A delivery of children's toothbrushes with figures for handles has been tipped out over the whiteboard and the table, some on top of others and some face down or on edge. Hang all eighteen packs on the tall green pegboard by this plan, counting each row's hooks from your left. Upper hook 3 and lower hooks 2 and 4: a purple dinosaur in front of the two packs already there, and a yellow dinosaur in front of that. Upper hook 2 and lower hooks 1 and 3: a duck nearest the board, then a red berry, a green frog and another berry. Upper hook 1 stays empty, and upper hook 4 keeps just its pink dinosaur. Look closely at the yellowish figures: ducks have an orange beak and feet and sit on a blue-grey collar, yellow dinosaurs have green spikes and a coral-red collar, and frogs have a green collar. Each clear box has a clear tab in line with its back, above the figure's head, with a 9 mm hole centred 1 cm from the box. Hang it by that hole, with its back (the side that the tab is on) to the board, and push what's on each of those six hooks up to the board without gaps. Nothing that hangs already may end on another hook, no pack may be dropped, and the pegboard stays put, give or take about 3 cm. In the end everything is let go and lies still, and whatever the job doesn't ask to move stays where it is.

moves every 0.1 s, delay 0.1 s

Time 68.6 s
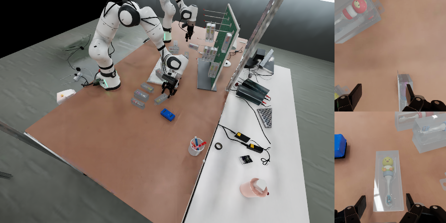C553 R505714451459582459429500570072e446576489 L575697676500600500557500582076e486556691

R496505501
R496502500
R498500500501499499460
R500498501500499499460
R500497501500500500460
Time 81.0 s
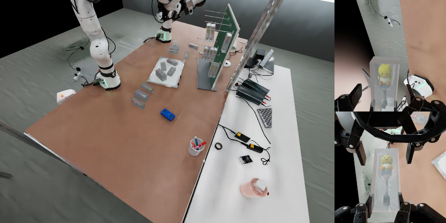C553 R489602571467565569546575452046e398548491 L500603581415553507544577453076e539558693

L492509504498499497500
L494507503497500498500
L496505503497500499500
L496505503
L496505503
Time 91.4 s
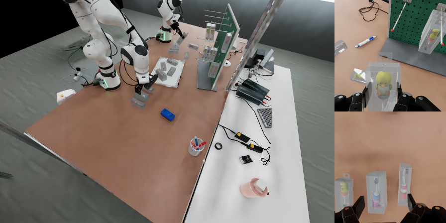C553 R460684432493599511451506413077e387547479 L549655602568573503513492401046e503548704

R497534471490508495500 L518506503499512486490
R497539468489509494500 L522508503499513485490
R497532476491506496500 L515507502498510489490
R498521485494504498500 L518507502499510487490
R501510492496501499500 L521506501500511484490
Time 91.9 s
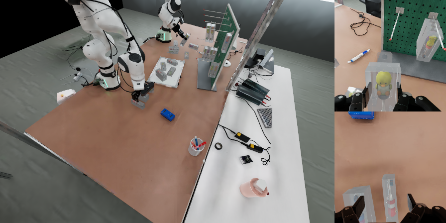C553 R458695423499600503443502418077e393548475 L558659605578562496501493400046e502548705

R504503495497500499500 L519505499500510485490
R505500496 L515507498501509485490
R505500496 L511507494502507487490
R503500497 L508509490502507489490
R502501498 L504512487502506492490
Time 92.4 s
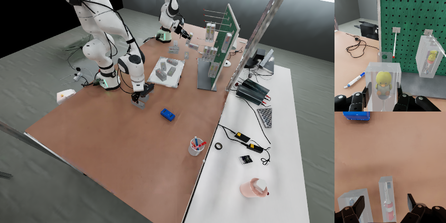C553 R458697421500600501442501418077e395548474 L568658609590543490491497400046e504549703

L499514486500505497490
R500502501 L498515485499504501490
R500502501 L497514484498503502490
R500502502 L499510483497503502490
R500502501 L500510483497503502490
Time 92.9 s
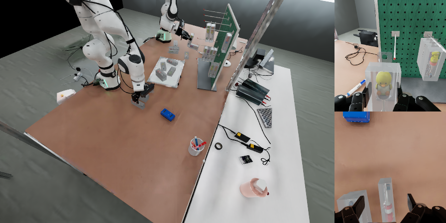C553 R459697421500600500442500418077e395548474 L572660610592537490489501401046e512549700

L500511482497503503490
L499510483497503503490
L496509483497502503490
L494508482497502503490
L493507481497503502490
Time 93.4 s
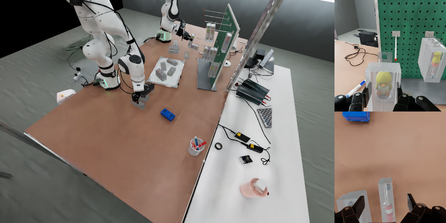C553 R459697421500600500442500418077e396549474 L574661610592537490489501401046e515550699

L493506481497503502490
L492507482497503503490
L492508485498502503490
L492508489499501503490
L493508494
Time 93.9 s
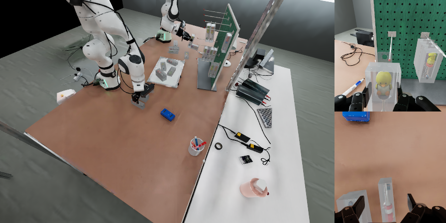C553 R459697421500600500442500418077e396549474 L573661606592537487487499401046e517550698

L495506498
L498503500
hold
L501497501
L501496501
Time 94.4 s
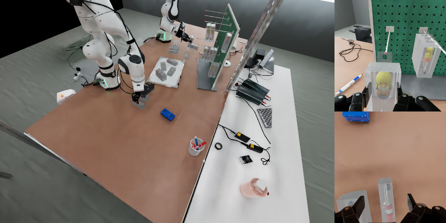C553 R459697421500600500442500418077e396549474 L572663605591540487487498401046e521551697

L501496501
L501496501
L501496501
L501497501
L501497502
L501497502
L501497501
L501497501
L500497501
L500497502
L500498502
hold
L499501502
L499503502
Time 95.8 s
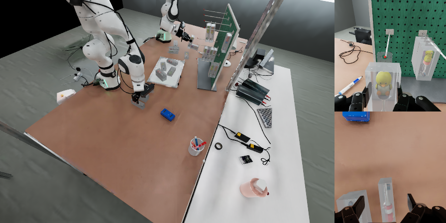C553 R459697421500600500442500418077e396549474 L572662605591538487487498401046e520551697

L499503502
L499503502
L499502501
hold
hold
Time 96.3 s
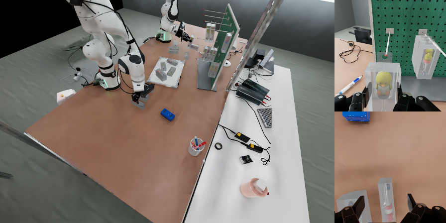C553 R459697421500600500442500418077e396549474 L572662605591539487486498401046e520551697

hold
L504501501
L507503501
L510505500
L512506500
L510506499
L509507497
L507508496
L506508496
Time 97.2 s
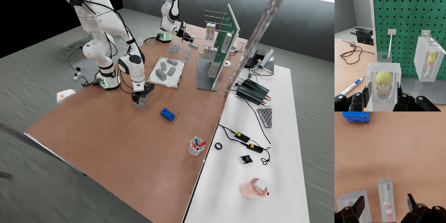C553 R459697421500600500442500418077e396549474 L575662606592538488487499401046e520551697

L505509496
L505510496
L505510495
L505511495
L504511495
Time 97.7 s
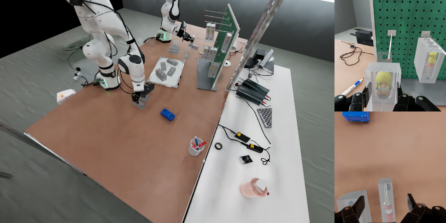C553 R459697421500600500442500418077e396549474 L576662606592538488487499401046e521551697

L504512495
L504512495
L504512495
L503513495
L503513495
L502514496
L501513497
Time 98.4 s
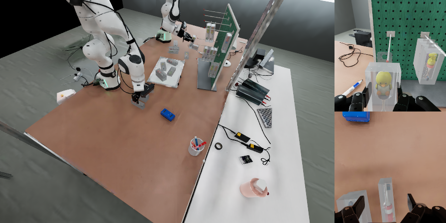C553 R459697421500600500442500418077e396549474 L577662605592537486486499401046e522551697

L501510497
L501505497
L501500497
L501498498
L501497499
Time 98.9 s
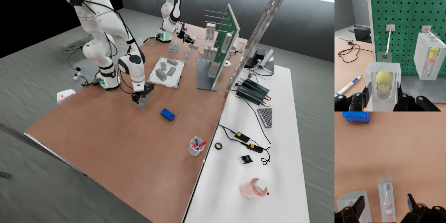C553 R459697421500600500442500418077e396549474 L577666605591540487487498401046e526553695

L501497500
L501498501
L500498501
hold
hold
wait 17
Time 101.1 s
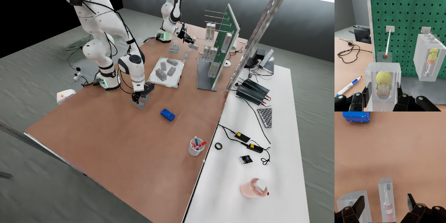C553 R459697421500600500442500418077e396549474 L578666605591539487487498401046e526553695

hold
L500500499
L501500499
hold
L502500499
L502501499
L502501498
L503502498
L503502498
L503502498
L504502498
L504502498
L504503498
L502503498
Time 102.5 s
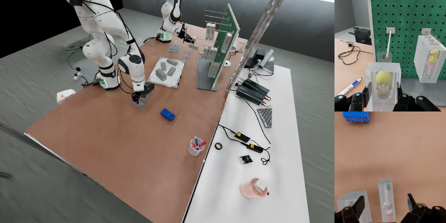C553 R459697421500600500442500418077e396549474 L578665605592538487487499401046e526553695

L501503498
L500504497
L500504497
L501504498
L501504498
L501504498
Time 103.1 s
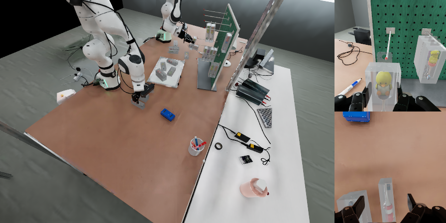C553 R459697421500600500442500418077e396549474 L579665605591538487486499401046e526553695

L501504498
L502505498
L502506498
L503506498
L504507498
L505508498
L506508498
L506508498
